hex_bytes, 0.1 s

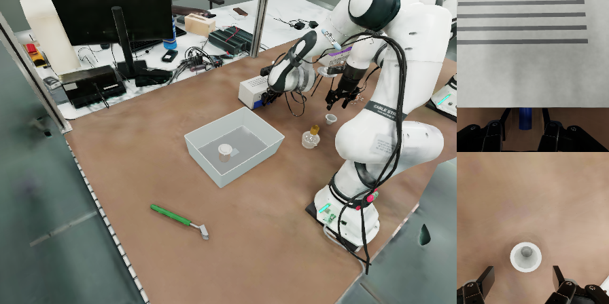R 555 697 902, 0 100 1, 96 0 27, 77. L 251 751 989, -18 94 28, 82 -1 57, 44. Camera 788, 5 76 65, 100 -7 0

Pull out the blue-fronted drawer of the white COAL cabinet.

8008008008008008002027FB800800800800800813
